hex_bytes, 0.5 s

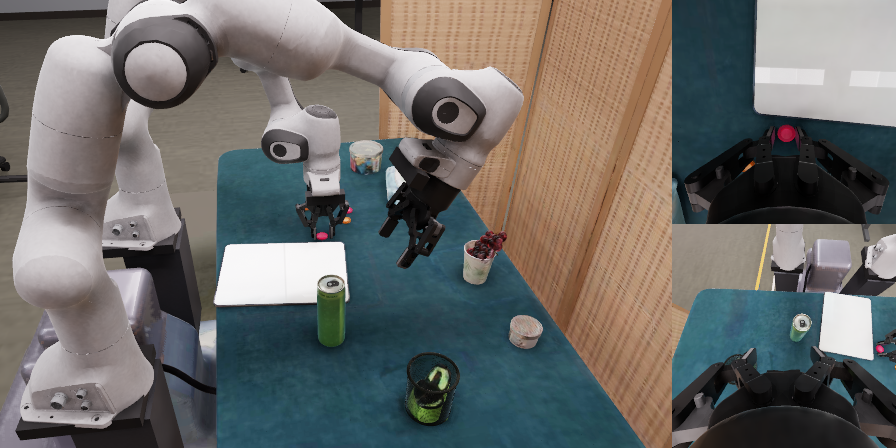R 100 576 760, -49 87 -13, -26 -1 96, 85. L -34 812 1140, 0 100 0, -99 0 -14, 33. Camera 831, 0 57 82, 100 0 0

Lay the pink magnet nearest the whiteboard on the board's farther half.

8028037FF7FB8038020008008077FF803801802FF1
